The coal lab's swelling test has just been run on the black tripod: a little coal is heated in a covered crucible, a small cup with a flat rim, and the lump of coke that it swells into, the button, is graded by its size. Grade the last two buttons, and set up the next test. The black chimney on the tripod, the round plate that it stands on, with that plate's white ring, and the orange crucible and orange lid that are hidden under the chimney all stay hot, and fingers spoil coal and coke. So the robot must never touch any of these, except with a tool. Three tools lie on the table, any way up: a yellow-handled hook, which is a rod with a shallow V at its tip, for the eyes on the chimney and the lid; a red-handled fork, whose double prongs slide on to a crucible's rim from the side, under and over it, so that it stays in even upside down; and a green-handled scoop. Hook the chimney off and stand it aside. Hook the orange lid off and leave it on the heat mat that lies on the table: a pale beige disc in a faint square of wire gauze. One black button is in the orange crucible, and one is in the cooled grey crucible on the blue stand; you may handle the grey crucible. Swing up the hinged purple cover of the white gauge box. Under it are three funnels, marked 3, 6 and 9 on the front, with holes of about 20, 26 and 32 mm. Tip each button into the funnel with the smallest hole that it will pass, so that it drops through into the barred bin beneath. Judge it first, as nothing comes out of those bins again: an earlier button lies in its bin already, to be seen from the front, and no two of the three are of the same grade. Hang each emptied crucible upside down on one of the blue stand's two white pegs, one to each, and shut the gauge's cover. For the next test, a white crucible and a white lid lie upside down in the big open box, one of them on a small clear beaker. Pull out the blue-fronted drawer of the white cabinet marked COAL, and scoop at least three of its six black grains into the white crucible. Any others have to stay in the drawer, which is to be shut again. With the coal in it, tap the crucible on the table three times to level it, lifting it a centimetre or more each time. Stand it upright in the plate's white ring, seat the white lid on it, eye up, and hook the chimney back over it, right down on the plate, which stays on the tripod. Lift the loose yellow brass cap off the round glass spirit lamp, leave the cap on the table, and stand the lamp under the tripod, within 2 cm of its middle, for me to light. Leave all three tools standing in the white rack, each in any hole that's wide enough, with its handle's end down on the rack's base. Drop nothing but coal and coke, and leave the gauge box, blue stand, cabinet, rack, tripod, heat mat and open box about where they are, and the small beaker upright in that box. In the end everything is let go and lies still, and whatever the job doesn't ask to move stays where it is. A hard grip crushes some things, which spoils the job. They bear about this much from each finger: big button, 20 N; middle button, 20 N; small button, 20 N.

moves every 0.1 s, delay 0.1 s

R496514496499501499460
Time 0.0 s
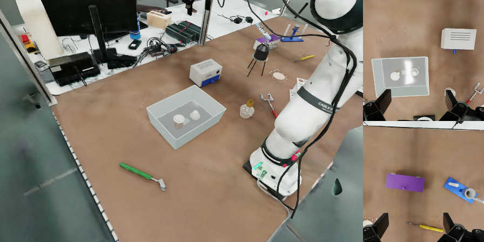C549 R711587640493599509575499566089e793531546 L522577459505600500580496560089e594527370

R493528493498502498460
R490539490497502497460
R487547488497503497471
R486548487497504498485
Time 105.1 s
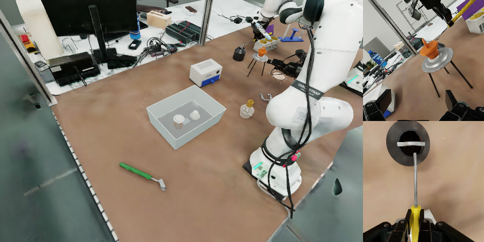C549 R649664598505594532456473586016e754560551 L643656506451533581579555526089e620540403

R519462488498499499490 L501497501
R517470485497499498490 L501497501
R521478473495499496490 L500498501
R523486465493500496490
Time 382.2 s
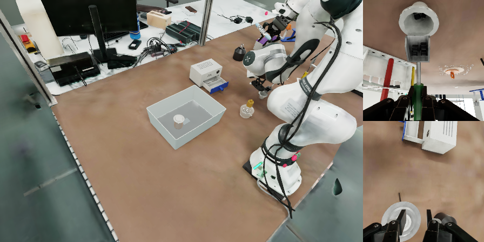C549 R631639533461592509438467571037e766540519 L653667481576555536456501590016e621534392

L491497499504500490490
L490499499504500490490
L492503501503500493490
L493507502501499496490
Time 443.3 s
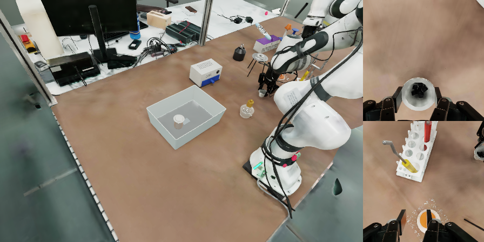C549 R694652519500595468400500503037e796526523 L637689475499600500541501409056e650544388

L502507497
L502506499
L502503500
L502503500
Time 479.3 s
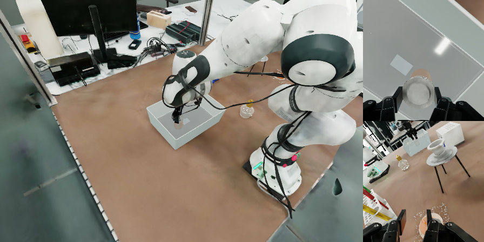C549 R692659546435543437455545577037e786532540 L507680409499600501477501403055e567536341

R483455469502500527500 L504458496
R476455468500500527500 L505451493497501499490
R466458468496499526500 L514448499495500498490
R459462469492499524500 L524450506493498497490
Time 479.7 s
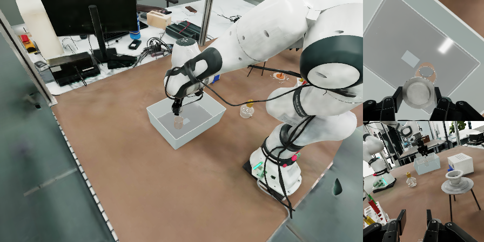C549 R687644536426523436443528577037e790529537 L506664410498600504478504402055e576533336

R457470473490499520500 L536466517493497495490
R456479478489499516500 L545481526494495494490
R455486483489499514500 L551493531496494492490
R462495490491499510500 L543500523497495492490
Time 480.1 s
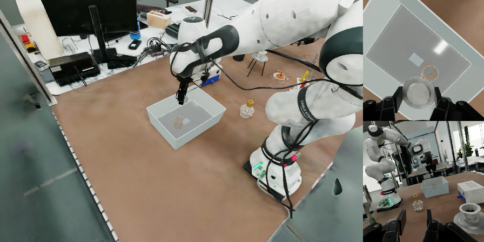C549 R680633529425504434436525573037e788530537 L512653415498600499481499402055e583530335

R460498491490499509500 L544502523497495492490e505494518
R458497490489500509500 L546503524496495491490e505494521
R454494488487500510500 L551502528495494491490
R461498490490500507500 L543504522495495493490
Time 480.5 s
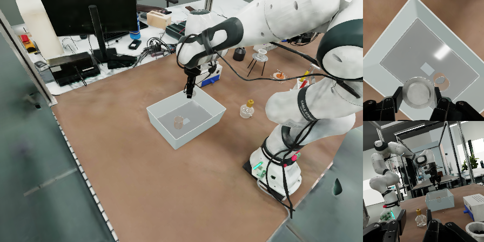C549 R672629526427490433433526569037e781534540 L521651423503600499486500401055e584530337

R459500490489500507500 L542504523494495493490
R457499490488501507500 L543504524494495493490
R452496489485501508500 L546504527493494492490
R459500491488501506500 L539506521493495494490
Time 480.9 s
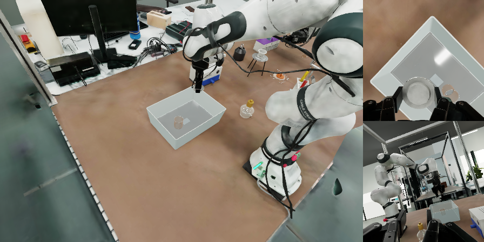C549 R664625523429478433430527566037e774538543 L531648431507600499491500400055e584529339

R458501490487501505500 L539506521492495494490
R456500491485501506500 L540506522492494494490
R453496490483501506500 L545505526492494493490
R460500492486500504500 L537506520492495495490e514492540
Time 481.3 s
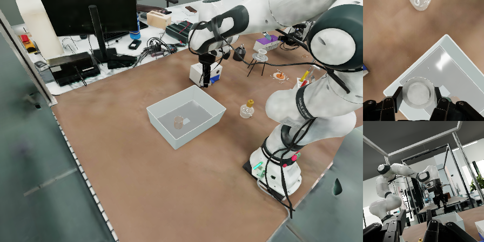C549 R654621519431464437428529562037e766545545 L541646439513599498496499400055e584528343

R469505495490500502500 L538506521492495495490e516492541
R478507499493501500500 L539506522492494494490
R484506502495501499500 L544506525493493493490
R487505502495501499500 L536509519493494494490
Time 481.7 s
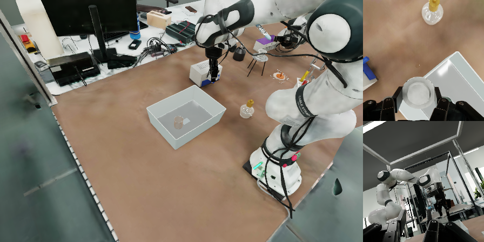C549 R649621518433459438426530560037e762549547 L549643446516599498500498400055e586527347

R488505501496501499500 L538508521493494494490
R488505501496501499500 L541507522493493494490
R488506501496501498500 L545505526494493493490
R488506501496501498500 L538508520494494494490
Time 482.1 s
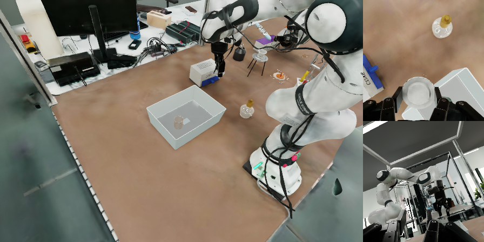C549 R649621518433459439426530560037e762549547 L559640454522598499507497400055e588526353

R488506501496501498500 L539508521494494494490
R488506501496501498500 L540508522494493493490
R488506501496501498500 L545506526495492493490
R489506500496501499500 L538508520495494494490
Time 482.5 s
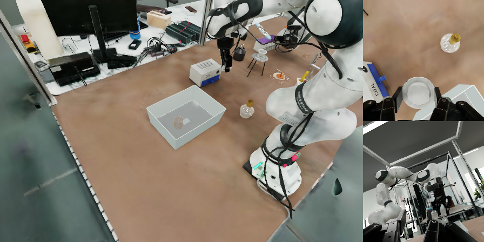C549 R648621518432458439427531560037e761549547 L566638460526596500512497401055e589526356

R492507499 L539508521495494494490
R495505498 L541508522496493493490
R497503500 L545506526496492492490
L538509520496494494490
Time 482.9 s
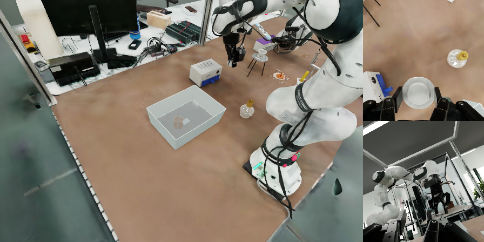C549 R646622518432458441427534560037e760551547 L575635468532595503518497402055e591526359

L539509521496493494490
L541509523497492493490
L546507527498491491490
L538510522498493493490
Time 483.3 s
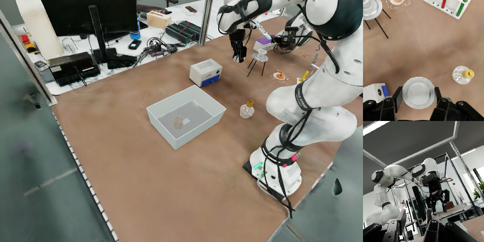C549 R646622518432457441427534560037e760551547 L585632474538592506524497403055e592526362

L538511524499493494490
L539510526501492493490
L544509531502490492490
L536512524501492494490
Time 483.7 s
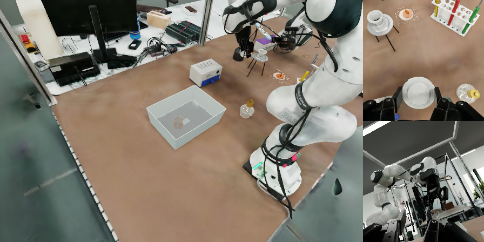C549 R646622518432457441427534560037e760551547 L594628481544589512529498404055e594525363

L537512524501492493490
L539511525502491491490
L543509529504489490490
L545508530506489488490
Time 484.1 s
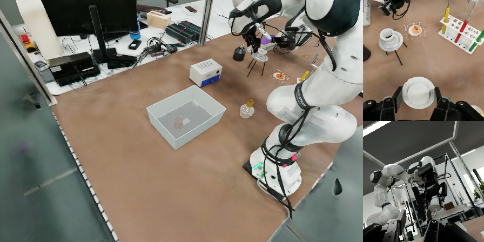C549 R646622518432457441427534560037e759551547 L603624488551584520536501407055e594525364

L546508529507488487490
L540513522506490489490
L539513520507491488490e515500512
L539511519509491487490e515500511
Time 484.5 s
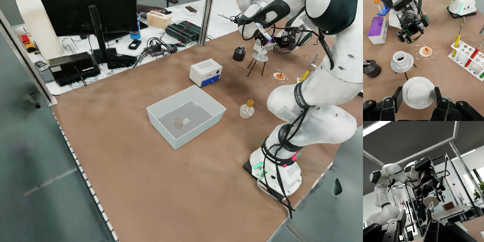C549 R646622518432457441427534560037e759551547 L616618498560572535547503412055e596525365

L531515514507492490490
L526518511507492491490
L523519510506492491490
L522519509506492491490
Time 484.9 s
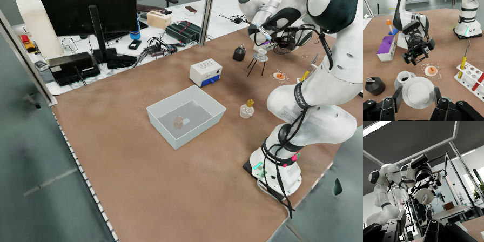C549 R646622518432457441427534560037e759551547 L625612504566559546553506416055e597525365

L518523505503494495490
L517524504502495496490
L515524504502495496490
L514525504502495496490
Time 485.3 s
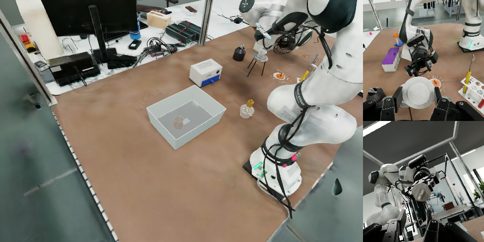C549 R646622518432457441427534560037e759551547 L629610506569551552557507418055e597525365

L513527503501495497490
L512528502501495498490
L512529502500495499490
L512529502500495499490
